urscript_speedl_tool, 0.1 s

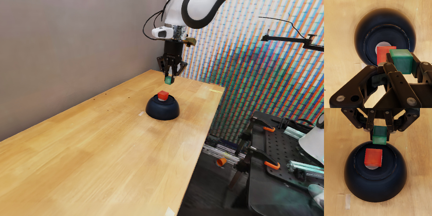R 55 245 654, -1 100 1, 85 1 -53, 29. Camera 406, 5 52 85, 100 -9 0

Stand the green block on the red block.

speedl(in_tool([-0.012, -0.006, 0.003, 0.00, 0.00, 0.00]), a=5)
rq_move(254)
